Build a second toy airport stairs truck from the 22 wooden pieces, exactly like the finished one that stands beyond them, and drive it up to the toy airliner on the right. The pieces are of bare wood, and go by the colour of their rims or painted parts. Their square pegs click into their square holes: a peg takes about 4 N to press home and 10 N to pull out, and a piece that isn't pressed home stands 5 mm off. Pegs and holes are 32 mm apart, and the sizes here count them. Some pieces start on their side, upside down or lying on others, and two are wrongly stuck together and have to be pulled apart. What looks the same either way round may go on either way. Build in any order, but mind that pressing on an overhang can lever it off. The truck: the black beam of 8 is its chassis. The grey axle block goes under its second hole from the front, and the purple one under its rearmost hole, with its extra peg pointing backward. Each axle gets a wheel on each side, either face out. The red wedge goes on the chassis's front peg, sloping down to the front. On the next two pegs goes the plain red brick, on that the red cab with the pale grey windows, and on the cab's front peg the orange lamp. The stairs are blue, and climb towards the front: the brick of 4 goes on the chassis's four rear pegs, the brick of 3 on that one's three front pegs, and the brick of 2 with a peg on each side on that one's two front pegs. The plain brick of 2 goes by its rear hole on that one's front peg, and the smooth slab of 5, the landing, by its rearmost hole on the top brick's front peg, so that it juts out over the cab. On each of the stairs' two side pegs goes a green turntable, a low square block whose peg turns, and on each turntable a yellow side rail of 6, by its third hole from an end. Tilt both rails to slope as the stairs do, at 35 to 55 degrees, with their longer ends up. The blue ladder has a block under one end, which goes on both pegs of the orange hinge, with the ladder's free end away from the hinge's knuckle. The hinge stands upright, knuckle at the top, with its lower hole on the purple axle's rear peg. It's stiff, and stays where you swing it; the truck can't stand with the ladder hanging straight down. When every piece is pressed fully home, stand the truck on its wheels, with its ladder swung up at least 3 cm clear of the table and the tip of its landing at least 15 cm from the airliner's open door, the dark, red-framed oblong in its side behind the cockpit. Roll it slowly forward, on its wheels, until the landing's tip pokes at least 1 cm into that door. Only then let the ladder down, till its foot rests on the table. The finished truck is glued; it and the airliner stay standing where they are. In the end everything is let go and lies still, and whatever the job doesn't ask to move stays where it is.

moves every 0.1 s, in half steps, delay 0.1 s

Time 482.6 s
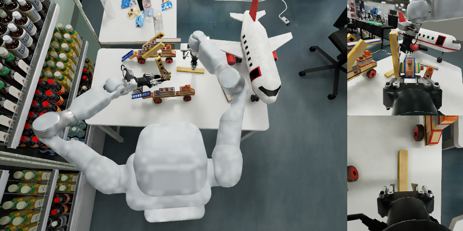C571 R530789433501599512510487599049e563686344 L485762397581543539553473420031e369701299

L495504518484488492490
L496506514487492494490
L497510515481490493490
L496508517484488492490
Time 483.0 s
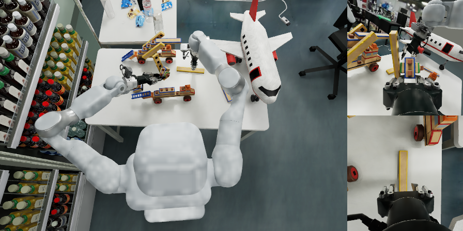C571 R530789433501599512510487599049e563686344 L484763400581543541557461428031e370703300

L498506511492492495490
L497508508489494495490
L498510511485490493490
L496508514484488492490
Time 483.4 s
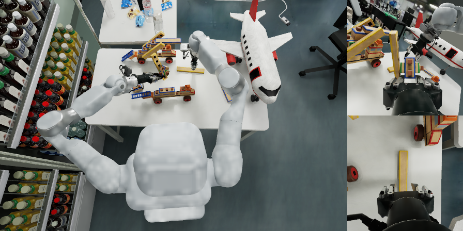C571 R530789433501599512510487599049e563686344 L483764403580543542560452436031e371704301

L497510508485492493490
L498504506495496497490
L501504503
hold
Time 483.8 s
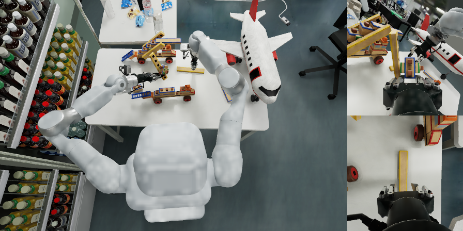C571 R530789433501599512510487599049e563687344 L483765404579544543561445443031e371705302

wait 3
R501520503
R500538504
R500534500
R501528503
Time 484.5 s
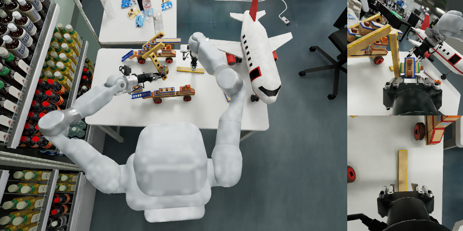C571 R530794433502599512509488599049e561689345 L483765404579544543561445443031e371705302

R501526506
R501530503
R499524502
R501520503
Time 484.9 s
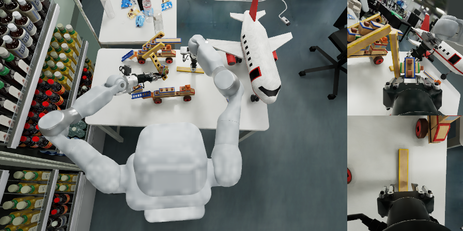C571 R530798434502599513509487599049e559693345 L483765404579544543561445443031e371705302

R500518500
R500518500
R499518502
R499516502
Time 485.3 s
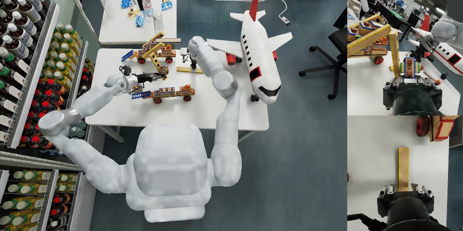C571 R530801434502599512509487599049e558695345 L483765404579544543561445443031e371705302

R500510500500502500460
R500504500500502500460
R498502499500502500462
R498502499500500500469
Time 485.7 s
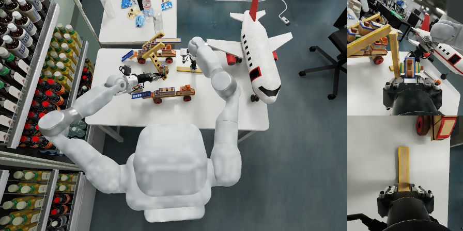C571 R531802435502599513510487599032e558696345 L483765404579544543561445443031e371705302

R498502499499500502469
R498502499499500502469
hold
hold
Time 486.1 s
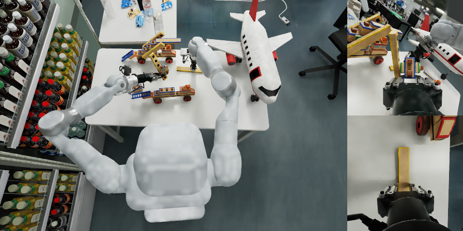C571 R531802435502599512510487599032e558696345 L483765404579544543561445443031e371705302

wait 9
R498478499505500503490
R498454499507498507490
R484416506518496516490
R469392516527498525490
